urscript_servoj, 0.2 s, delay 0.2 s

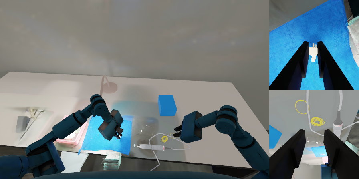R joints 122 -79 54 108 41 -98 -16, 415 -231 105, 19 43 -88, -92 39 -1, 29. L joints -117 -94 144 -89 -35 97 57, 429 96 40, -12 -28 -95, -88 47 -3, 13. Torso joints 317. Base. Camera 61 -1 770, 73 0 -69, 0 -100 -1
servoj([2.1278, -1.3738, 0.9458, 1.8885, 0.7205, -1.7100, -0.2827]) # right
rq_move(153) # right
servoj([-2.0422, -1.6461, 2.5062, -1.5500, -0.6045, 1.6952, 1.0023]) # left
rq_move(208) # left
set_torso([0.317])
set_base([0.000, 0.000, 0.0000])

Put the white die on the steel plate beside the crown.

rq_move(151) # right
servoj([-2.0071, -1.7932, 2.5218, -1.4500, -0.4625, 1.5416, 0.6536]) # left
rq_move(221) # left
set_base([0.000, 0.000, -0.0004])
